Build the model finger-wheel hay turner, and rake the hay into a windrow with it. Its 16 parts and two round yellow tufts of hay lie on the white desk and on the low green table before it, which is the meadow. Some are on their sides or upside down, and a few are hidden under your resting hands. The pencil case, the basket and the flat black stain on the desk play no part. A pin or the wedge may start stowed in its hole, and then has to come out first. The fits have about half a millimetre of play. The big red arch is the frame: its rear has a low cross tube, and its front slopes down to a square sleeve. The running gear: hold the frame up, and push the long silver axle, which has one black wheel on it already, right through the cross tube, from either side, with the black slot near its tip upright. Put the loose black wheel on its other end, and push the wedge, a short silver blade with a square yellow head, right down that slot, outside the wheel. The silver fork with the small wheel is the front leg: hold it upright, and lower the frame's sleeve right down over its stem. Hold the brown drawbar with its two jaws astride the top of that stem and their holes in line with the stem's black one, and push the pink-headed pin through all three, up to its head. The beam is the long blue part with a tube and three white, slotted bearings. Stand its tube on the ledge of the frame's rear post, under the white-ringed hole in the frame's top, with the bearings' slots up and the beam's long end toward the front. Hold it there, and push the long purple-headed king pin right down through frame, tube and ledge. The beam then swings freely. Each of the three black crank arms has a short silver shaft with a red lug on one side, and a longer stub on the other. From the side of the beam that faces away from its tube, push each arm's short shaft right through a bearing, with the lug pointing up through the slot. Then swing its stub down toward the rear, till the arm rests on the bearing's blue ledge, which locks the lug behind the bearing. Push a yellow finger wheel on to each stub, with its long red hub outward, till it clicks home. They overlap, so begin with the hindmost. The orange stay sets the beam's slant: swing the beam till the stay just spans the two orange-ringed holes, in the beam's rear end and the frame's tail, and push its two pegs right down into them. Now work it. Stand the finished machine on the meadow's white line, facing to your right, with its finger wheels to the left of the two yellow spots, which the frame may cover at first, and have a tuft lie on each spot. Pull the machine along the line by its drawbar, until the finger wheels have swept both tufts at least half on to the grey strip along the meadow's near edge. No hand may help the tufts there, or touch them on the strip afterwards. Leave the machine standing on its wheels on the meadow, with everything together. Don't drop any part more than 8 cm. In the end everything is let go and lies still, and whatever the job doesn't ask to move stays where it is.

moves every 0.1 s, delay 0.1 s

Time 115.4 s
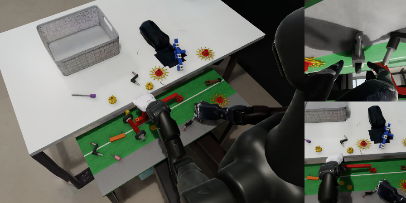C557 R556745395482575564402495480043e643694359 L497726392525595519442499581036e525704310

L502506501
L501503500500500500460
L501501500500500499460
L500500500500500500488
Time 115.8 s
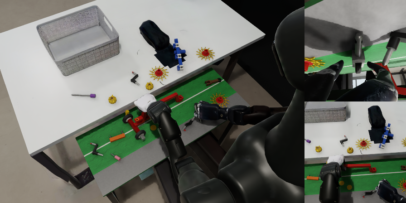C557 R556745395482575564402495480043e643694359 L497727392525595519442499581016e526704309

L500500500500500500488
L500500500500500500488
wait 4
L496499495501502499490
L493498491502503498490
L485497483502503496490
